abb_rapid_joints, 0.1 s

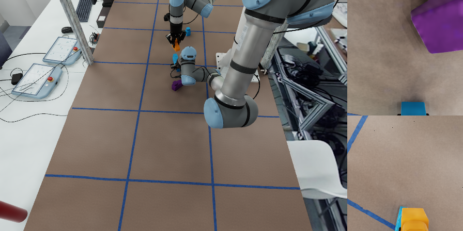R joints 29 -46 98 -101 109 130, 407 -63 117, 0 0 -100, -88 -47 0, 28. L joints -23 -118 -85 -146 -102 -192, 383 47 25, 17 -55 -82, 95 30 0, 32. Camera 384 1103 993, 2 -57 -82, -100 -4 1
T_ROB_R: MoveAbsJ [29.3,-46.4,97.8,-100.8,109.3,130.4], vmax, fine, tool0;
T_ROB_R: g_MoveTo 28.2;
T_ROB_L: MoveAbsJ [-23.0,-118.1,-85.4,-146.4,-101.9,-192.1], vmax, fine, tool0;
T_ROB_L: g_MoveTo 31.8;

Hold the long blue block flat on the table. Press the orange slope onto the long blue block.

T_ROB_R: MoveAbsJ [26.5,-41.4,91.4,-98.8,107.5,142.9], vmax, fine, tool0;
T_ROB_R: g_MoveTo 0.0;
T_ROB_L: MoveAbsJ [-23.0,-118.1,-85.3,-146.5,-101.9,-192.1], vmax, fine, tool0;
T_ROB_L: g_MoveTo 0.0;
